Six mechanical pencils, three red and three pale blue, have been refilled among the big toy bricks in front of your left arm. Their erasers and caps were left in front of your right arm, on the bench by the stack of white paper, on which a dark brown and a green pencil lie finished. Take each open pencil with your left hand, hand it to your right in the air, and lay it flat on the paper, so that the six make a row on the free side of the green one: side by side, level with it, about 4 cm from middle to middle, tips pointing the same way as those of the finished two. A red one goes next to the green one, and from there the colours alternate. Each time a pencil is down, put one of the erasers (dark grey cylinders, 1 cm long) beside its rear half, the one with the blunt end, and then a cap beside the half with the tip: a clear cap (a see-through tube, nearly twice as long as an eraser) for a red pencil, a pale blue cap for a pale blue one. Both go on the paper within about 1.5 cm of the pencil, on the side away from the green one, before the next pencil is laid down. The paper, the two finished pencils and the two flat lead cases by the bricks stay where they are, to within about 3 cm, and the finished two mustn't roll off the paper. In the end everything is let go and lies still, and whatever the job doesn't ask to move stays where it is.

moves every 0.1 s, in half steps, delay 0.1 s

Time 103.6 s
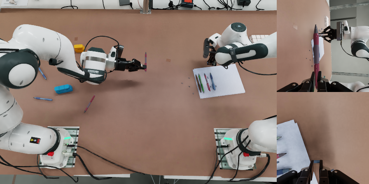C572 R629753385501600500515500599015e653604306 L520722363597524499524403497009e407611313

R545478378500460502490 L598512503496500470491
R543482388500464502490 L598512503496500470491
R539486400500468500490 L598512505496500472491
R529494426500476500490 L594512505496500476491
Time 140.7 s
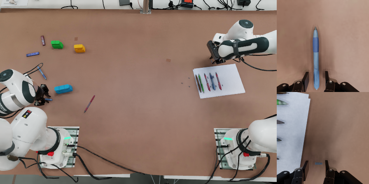C572 R636757393496600498471501596037e656608311 L361759326501600498513502599036e380593280

R518508510504500492500 L498498496
R518506510504500492500 L498498496
R518504508502500490500
R518502508502502490500
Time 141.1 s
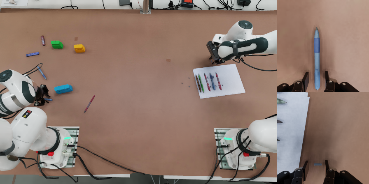C572 R636758394496600498471500596037e656609312 L361760326501600498512502599036e380593280

R518500508502502490500
R518500508502502492500
R520500508502502492500
R516502506502502494500
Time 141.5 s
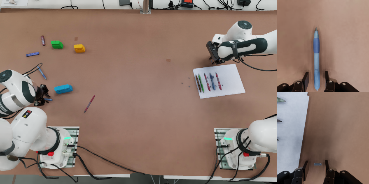C572 R637758394497600499471501596037e656609313 L361759326501600499513501599036e380593280

R510502504
R504502502 L498500496
R502502502 L500500494
R500502502 L500502494
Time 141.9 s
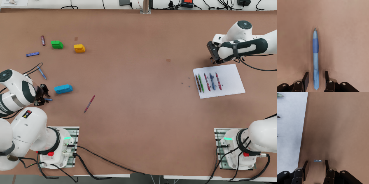C572 R639758394499600499472501596037e656610313 L360759326501600499513501599036e381592280

R500504502 L502502494
L502502494
L502502494
L502502494
